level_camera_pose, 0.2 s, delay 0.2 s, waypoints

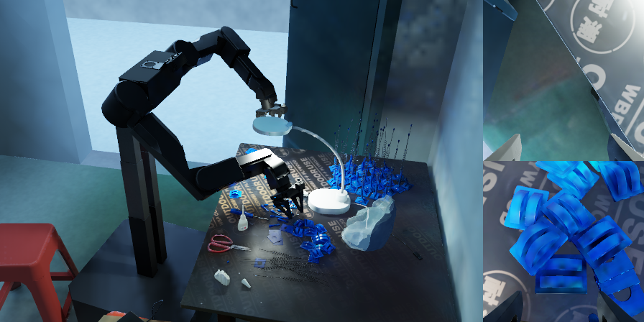R 191 1166 1380, 42 76 -49, -76 0 -64, 52. L 133 1131 1919, 19 96 -19, -71 0 -70, 59. Camera 1204, 0 56 83, 100 0 0
R548792595542576451424500436052 L533783730519596481429500430059

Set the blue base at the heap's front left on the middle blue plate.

R548794595542576451424500435053 L533783730519596481429500430060
